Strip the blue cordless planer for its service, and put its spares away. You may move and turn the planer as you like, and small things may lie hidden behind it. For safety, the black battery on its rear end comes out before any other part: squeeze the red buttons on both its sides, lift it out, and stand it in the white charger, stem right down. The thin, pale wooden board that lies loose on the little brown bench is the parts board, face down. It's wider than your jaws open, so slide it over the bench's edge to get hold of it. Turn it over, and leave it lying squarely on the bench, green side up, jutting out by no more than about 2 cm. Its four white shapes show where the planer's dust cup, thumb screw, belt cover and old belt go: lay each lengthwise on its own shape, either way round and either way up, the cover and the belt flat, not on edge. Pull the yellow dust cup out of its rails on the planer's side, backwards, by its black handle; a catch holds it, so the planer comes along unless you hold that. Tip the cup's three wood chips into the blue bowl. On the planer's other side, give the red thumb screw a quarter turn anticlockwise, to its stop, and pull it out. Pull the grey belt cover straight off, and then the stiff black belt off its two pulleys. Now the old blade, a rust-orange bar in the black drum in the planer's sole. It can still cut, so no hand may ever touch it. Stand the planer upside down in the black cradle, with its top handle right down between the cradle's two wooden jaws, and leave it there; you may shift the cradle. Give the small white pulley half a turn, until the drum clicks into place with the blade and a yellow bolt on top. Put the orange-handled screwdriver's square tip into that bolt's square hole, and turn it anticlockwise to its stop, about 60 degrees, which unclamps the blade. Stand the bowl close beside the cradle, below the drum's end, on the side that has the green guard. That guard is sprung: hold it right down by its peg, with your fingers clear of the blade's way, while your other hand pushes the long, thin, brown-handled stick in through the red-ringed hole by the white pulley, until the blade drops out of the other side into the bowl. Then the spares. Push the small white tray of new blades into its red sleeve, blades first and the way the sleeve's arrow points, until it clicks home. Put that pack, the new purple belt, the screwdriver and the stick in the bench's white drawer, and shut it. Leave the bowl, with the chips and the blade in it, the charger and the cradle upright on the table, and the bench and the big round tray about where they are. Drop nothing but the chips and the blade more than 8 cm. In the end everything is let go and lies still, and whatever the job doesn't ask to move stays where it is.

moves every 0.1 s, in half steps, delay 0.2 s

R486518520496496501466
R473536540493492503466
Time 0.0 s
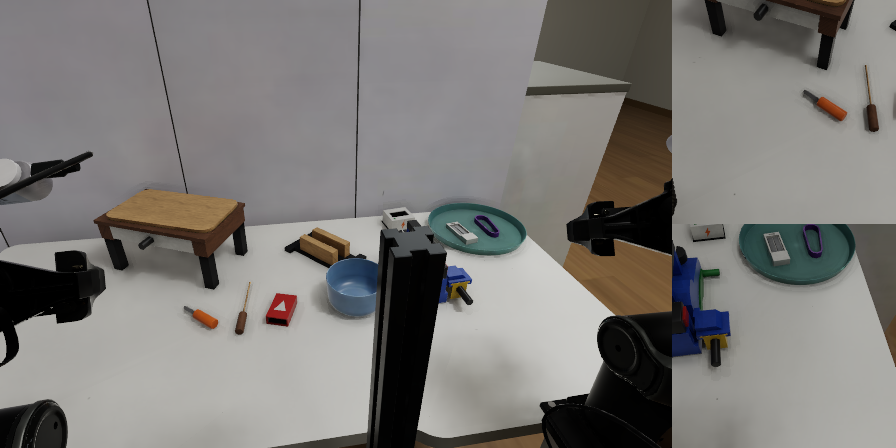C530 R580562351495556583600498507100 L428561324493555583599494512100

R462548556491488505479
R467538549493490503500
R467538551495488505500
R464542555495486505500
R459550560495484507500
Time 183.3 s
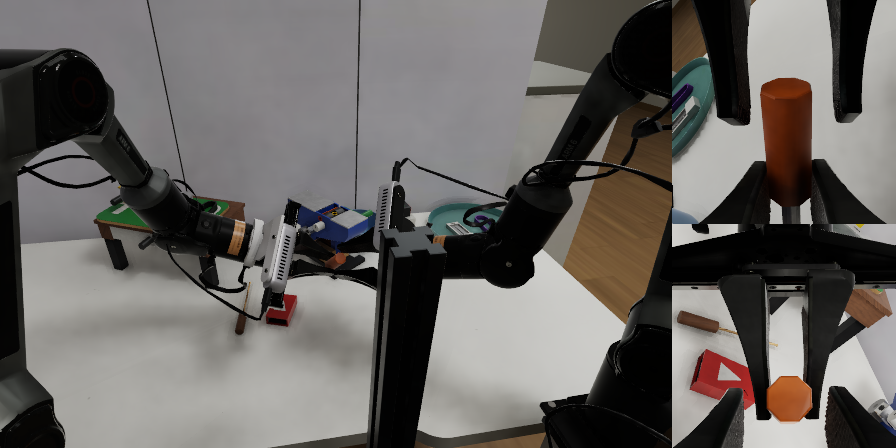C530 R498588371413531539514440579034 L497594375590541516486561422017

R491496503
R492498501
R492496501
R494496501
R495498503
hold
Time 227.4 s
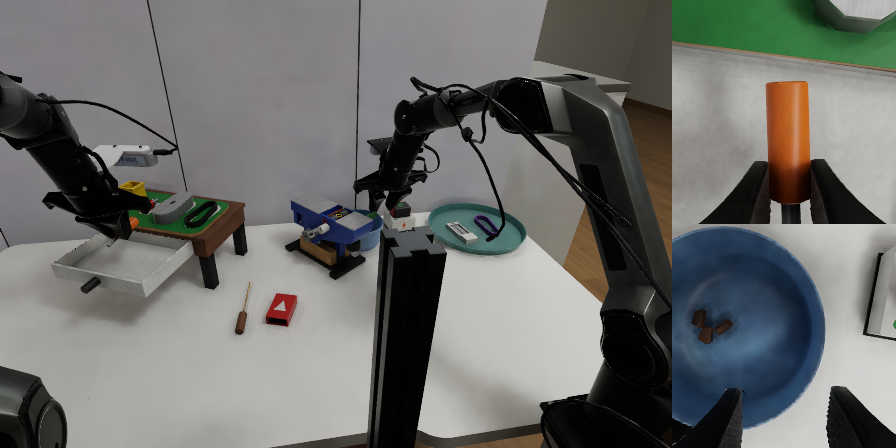C530 R522603441480593530590505544036 L406591395505593535599499488017

R511510528509508495500
R508506526509506497500
R504500523508504501500
R501496520508504501500
R501496520508504503500
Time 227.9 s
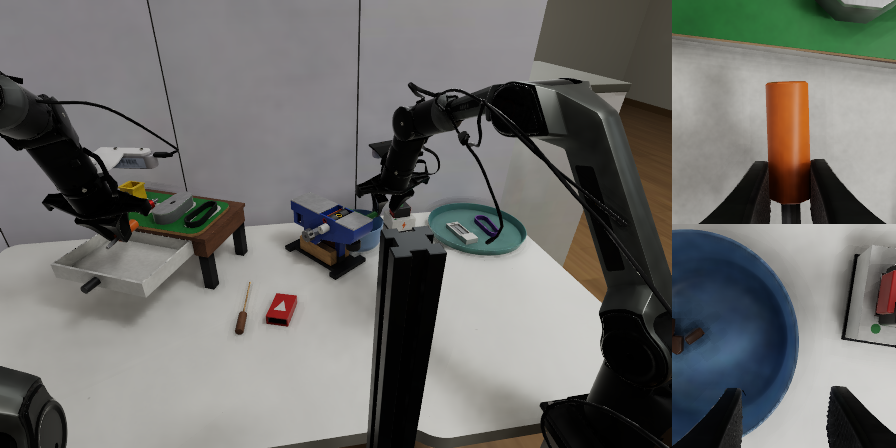C530 R524605443485594532591501541036 L406591395505594534599499487017

R501496520508504503500
R501496518506502503500
R500498514
R500496510
R501498506
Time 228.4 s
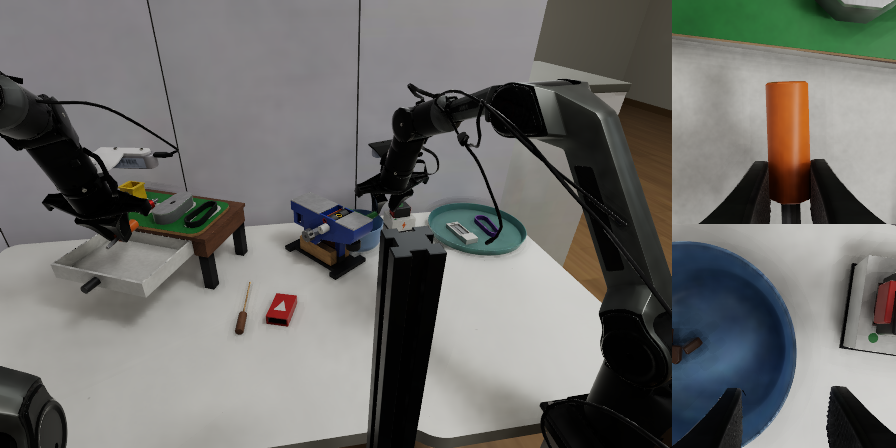C530 R523605444485593534591500541036 L406591395505594534599499487017

R501498504
hold
hold
hold
hold
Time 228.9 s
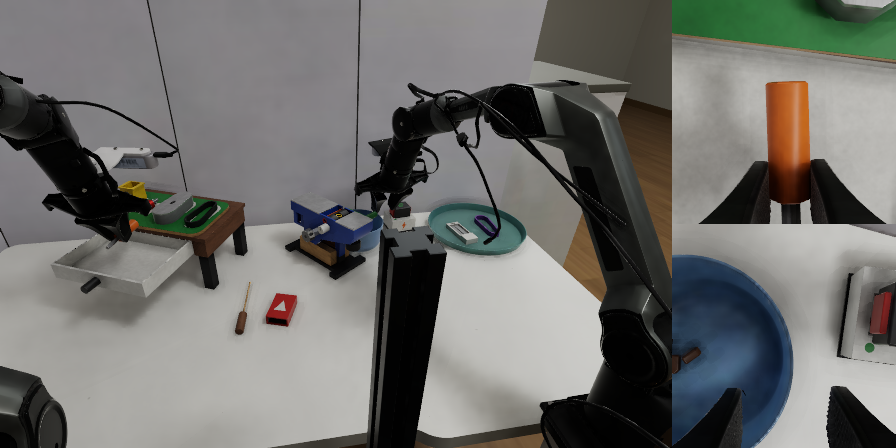C530 R523605445484592535592501540036 L406591395505594534599499487017

hold
L500516500
L502532502
L502530502
L502534500498498500490
L504530501
L504530503
L504522501
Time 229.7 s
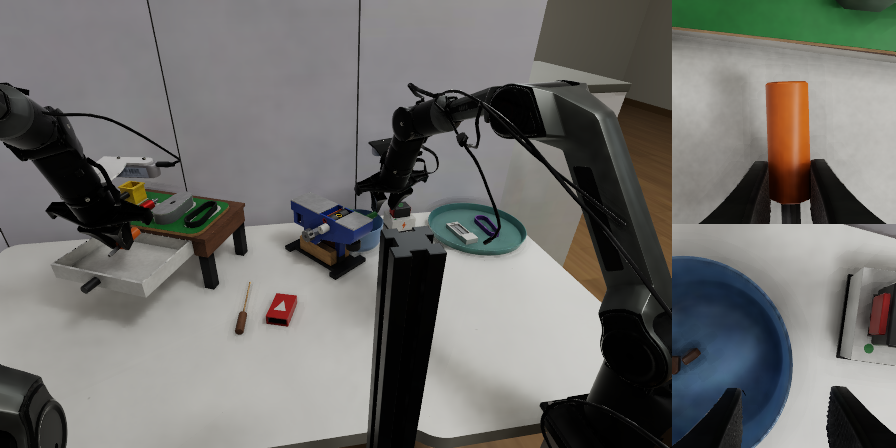C530 R523604445484592535592501540036 L406596395504594533599500487017

L504520503
L506518503
L506520503
L506522501
L508522501
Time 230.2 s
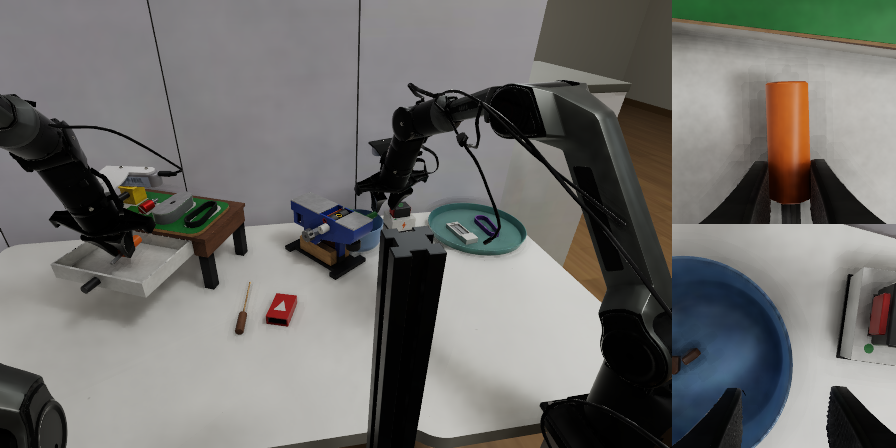C530 R523604445484592535592501540036 L406600395504595532599500488017

L508516501
L508510501
L508504501
L508504501
L506502501
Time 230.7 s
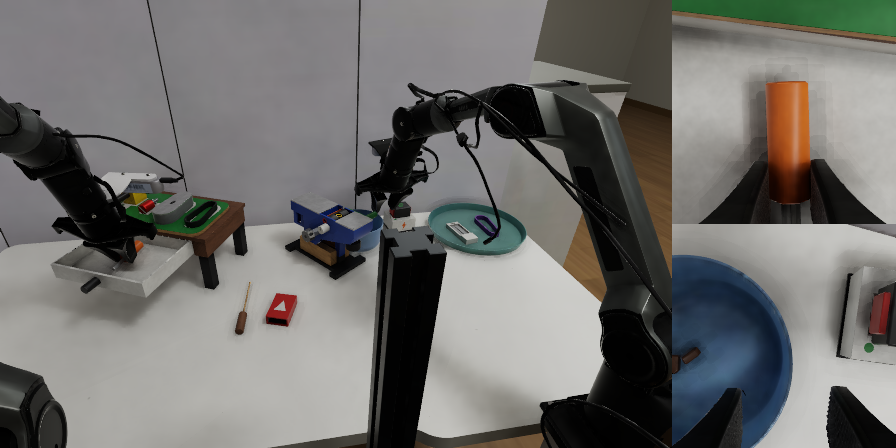C530 R523605445484592535592500540036 L406603395504595532599500488017

L504502501
hold
hold
hold
hold
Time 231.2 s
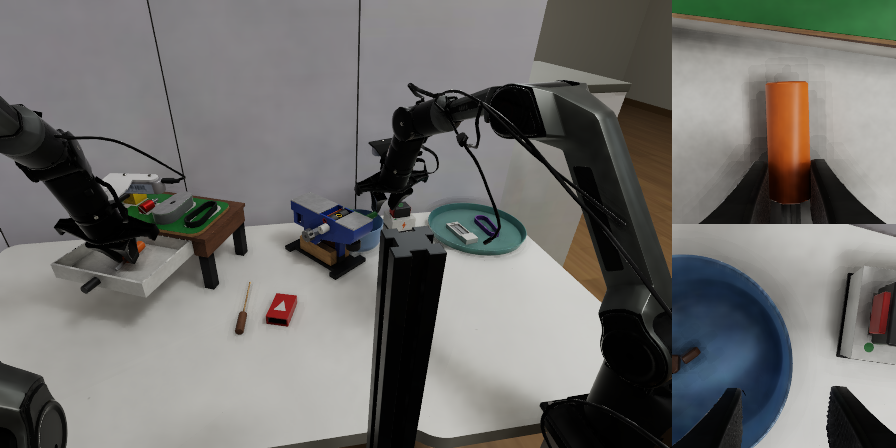C530 R523605445484592535592500540036 L406603395504594533599500488017

R496522510 L500500500500500500514
R493544519 L500500500500500500514
R492556525 L500478498500500500511
R491552527 L501462496
R492540525 L501450494
R492520521506500503500 L498454498
R493506515506500503500 L496458499
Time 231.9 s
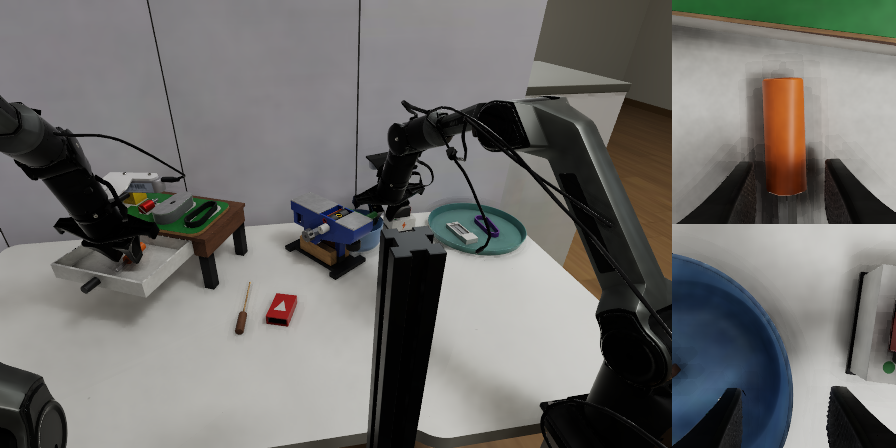C530 R523614448485593532592500540036 L407601395505595532599499488029

R494496511506500501500 L496462497
R494494509506500501500 L496462497
R495494507 L494464497
R497496508 L494466497
R497496506 L494468497
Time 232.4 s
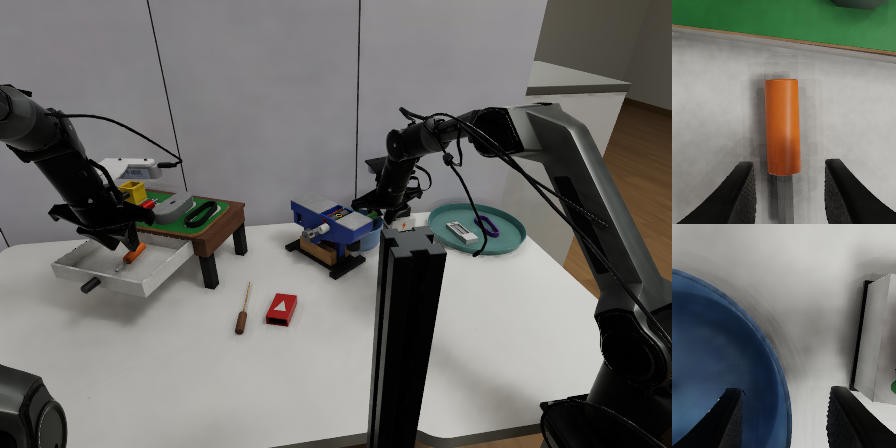C530 R522616449485593533592501540036 L407596394505594532599499488029

L494468499
L494470499
L494476499
L494480497
L494484499
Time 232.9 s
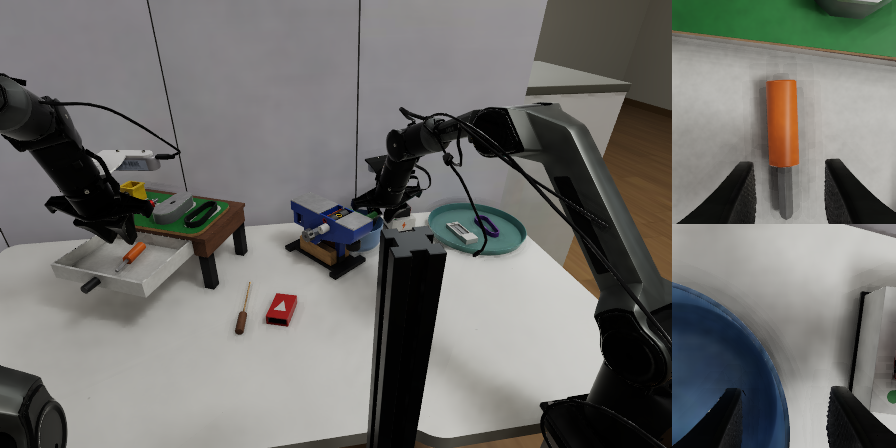C530 R522616450485592535592500540036 L407592394506595532599498488029

L494484499
L494484499
L494486499
L496488499
L496492499
L498496500
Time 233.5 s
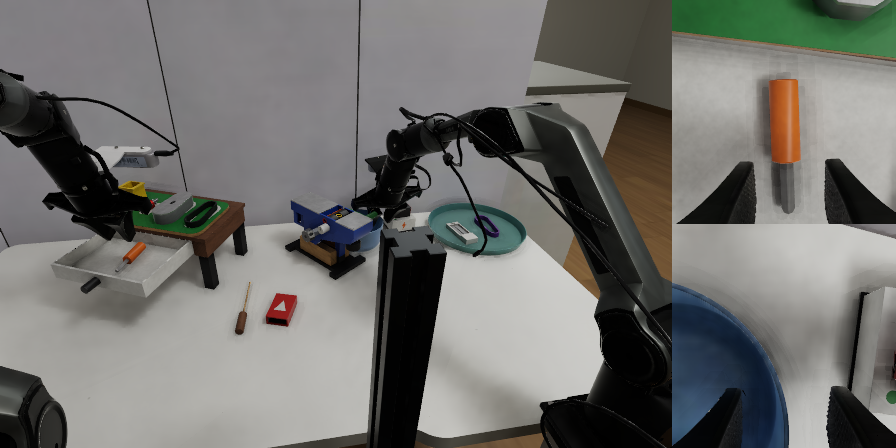C530 R522616450485592535592500540036 L407591394505594532599499488029

hold
hold
hold
R500500498500500500464
R500500498500500500464
R500500500500500500478
